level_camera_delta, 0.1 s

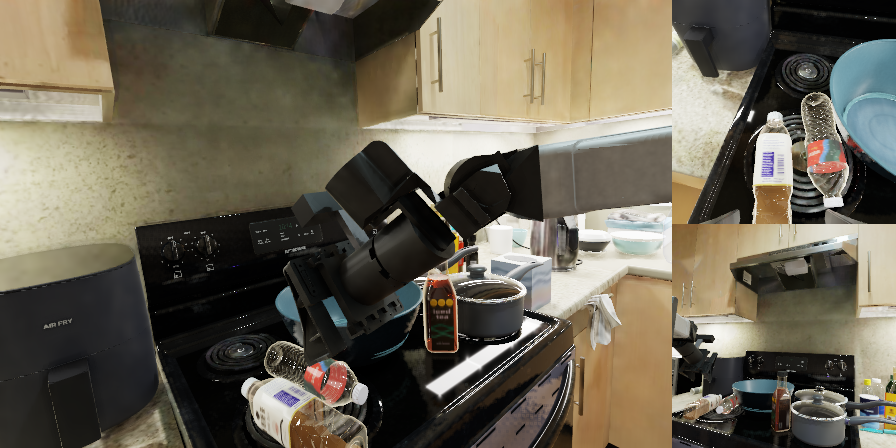R -17 202 369, -61 59 53, 66 1 75, 73. Camera 368, -1 15 99, 100 7 0

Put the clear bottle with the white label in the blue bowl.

R490534498499502495500
